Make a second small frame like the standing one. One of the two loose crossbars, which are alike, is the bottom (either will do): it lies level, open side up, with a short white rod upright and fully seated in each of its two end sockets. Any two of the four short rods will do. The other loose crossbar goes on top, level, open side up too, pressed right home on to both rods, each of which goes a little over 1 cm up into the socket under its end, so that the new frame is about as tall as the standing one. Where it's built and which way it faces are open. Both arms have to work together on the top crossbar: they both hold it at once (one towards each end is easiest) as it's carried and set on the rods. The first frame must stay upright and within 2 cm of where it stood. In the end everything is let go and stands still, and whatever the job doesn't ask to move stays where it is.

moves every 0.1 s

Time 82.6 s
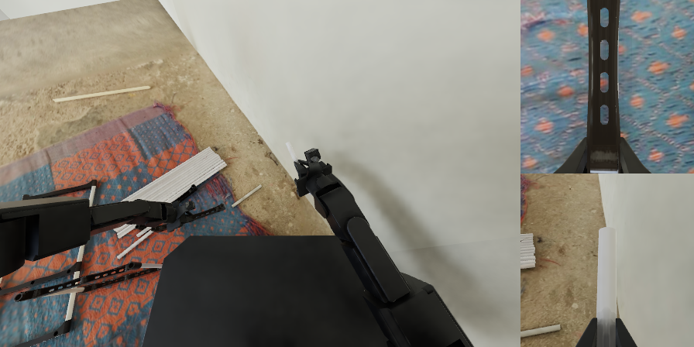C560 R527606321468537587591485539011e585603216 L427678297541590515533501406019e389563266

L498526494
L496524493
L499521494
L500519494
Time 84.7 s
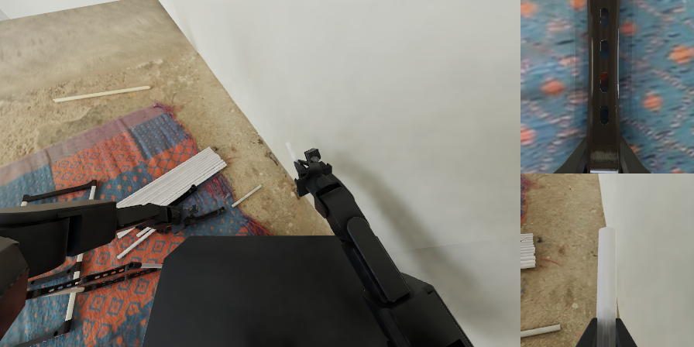C560 R527606321468537587591485539011e585603216 L426689297540590515534500406019e397572268

L503507493
L503506495
L501503498
hold
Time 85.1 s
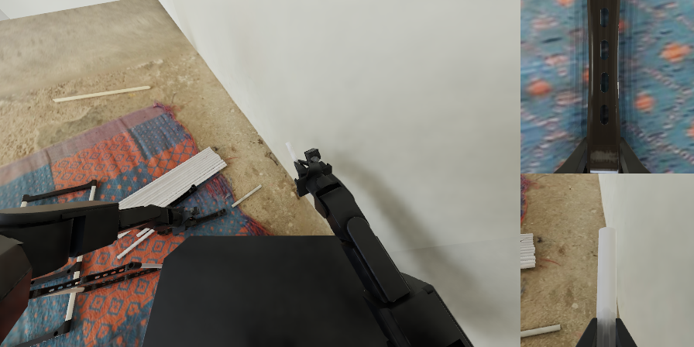C560 R527606321468537587591485539011e585603216 L426690295540591514533500406019e398572268

hold
L500501500500500500538
L500501500500500500538
L500501500500500500533
L500501500500500500513
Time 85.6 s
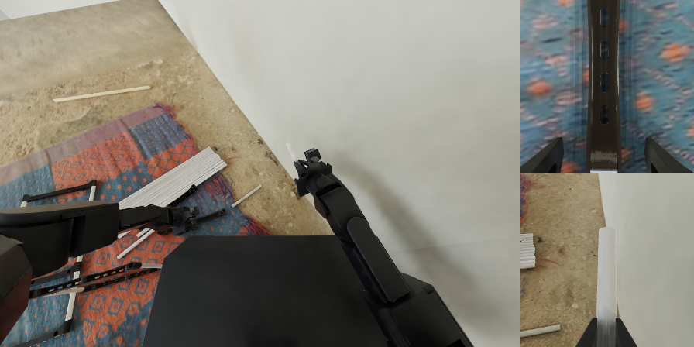C560 R527606321468537587591485539011e585603216 L426690295540591514533500406055e398572268

hold
hold
hold
L501482501
L500462504
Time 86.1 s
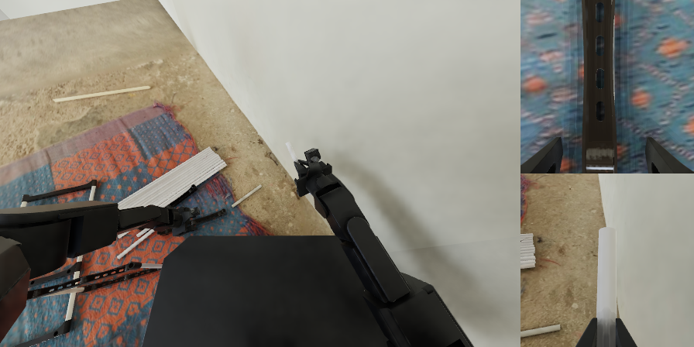C560 R528606321468537587591485539011e585603216 L426688293538592511532498405056e396571268

L515449513501498499506
L524448529503495500506
L544460534503496497512
L550473528502497497509
